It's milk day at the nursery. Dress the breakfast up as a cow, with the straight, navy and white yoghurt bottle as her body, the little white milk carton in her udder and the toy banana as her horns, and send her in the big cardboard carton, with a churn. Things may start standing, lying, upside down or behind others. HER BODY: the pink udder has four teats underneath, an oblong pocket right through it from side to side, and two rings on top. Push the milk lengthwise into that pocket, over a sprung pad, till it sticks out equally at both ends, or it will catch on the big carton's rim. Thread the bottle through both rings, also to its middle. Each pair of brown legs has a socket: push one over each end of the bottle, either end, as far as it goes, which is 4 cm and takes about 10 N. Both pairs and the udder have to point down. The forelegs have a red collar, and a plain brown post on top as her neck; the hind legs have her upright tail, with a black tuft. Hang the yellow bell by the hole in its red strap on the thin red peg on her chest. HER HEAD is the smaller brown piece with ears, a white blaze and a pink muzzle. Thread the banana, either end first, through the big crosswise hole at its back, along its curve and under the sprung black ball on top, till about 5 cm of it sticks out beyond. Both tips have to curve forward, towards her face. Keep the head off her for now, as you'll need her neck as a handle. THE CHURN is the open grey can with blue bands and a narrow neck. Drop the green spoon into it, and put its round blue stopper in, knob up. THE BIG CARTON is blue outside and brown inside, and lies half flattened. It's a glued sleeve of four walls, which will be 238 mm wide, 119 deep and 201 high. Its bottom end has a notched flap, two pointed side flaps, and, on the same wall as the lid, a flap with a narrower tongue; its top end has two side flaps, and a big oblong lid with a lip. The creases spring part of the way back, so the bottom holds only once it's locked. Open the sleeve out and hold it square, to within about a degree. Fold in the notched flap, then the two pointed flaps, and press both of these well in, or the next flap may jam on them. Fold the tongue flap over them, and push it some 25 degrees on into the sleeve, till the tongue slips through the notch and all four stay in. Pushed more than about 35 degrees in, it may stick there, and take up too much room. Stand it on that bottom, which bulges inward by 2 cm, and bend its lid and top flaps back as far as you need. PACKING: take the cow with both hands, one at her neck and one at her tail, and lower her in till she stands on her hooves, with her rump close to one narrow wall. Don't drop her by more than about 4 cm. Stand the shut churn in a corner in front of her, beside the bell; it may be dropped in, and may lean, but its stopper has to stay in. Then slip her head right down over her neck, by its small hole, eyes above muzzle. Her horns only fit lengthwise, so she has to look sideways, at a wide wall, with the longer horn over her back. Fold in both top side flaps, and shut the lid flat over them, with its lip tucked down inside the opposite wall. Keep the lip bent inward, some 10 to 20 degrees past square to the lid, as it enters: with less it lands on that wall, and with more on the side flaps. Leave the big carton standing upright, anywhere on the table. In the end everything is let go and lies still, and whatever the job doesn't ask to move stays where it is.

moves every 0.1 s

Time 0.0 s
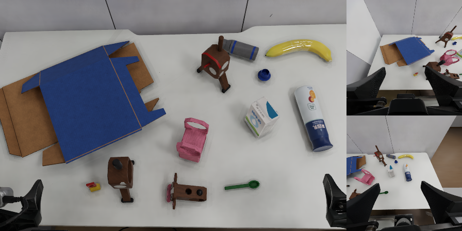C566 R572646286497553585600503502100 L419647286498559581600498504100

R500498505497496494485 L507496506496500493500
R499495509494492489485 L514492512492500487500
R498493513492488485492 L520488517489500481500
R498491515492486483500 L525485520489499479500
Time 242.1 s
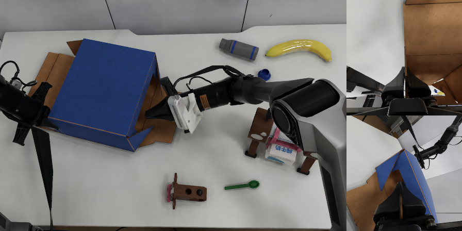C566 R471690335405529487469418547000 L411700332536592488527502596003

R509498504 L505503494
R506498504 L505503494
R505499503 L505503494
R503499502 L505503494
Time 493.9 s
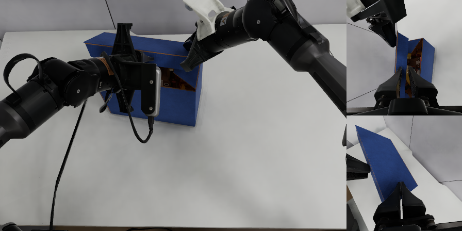C566 R499648357448578535562507578000 L483646343544568559498566425017

R492508531488512507500 L497512499
R492505527490511507500 L497512499
R492504526491510506500 L497511499
R490510528489512507500 L497511499
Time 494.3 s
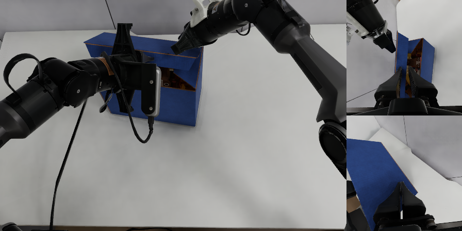C566 R496653364448580530570520569000 L483646343544568559498566425017

R488516530487514508500 L498511499
R489518524488513507500 L498512499
R491517517491510506500 L497511499
R495511508495506504500 L497511499
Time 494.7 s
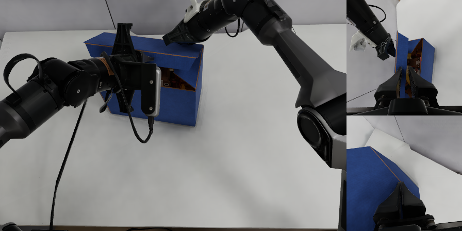C566 R493660369448582525576531557000 L483646343544568559498566425017

R497507503497503503500 L497512499497499501500
R498508500497501501500 L497512499
R498510498497500500500 L497511499
R498510498 L497513498496499502500
R498510498 L496515498496499503500
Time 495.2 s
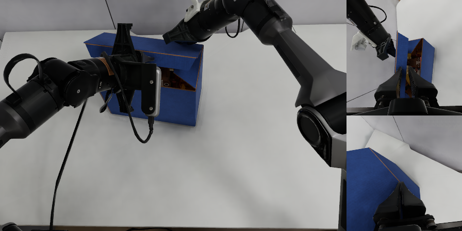C566 R493661369447581524577533555000 L484646343545568558498566425017

R497510498 L496518496495499503500
R498510498 L495520495495499503500
R498510497 L495523494494499503500
R497510496 L494525494494499503500
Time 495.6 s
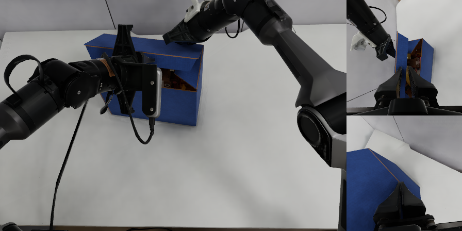C566 R493661369447581524577533555000 L484646343545568558499565424017

R497509497 L494525494494499503500
R498509496 L494527494493500503500
R497509496 L495529494493500503500
R497509496 L495530493492500503500
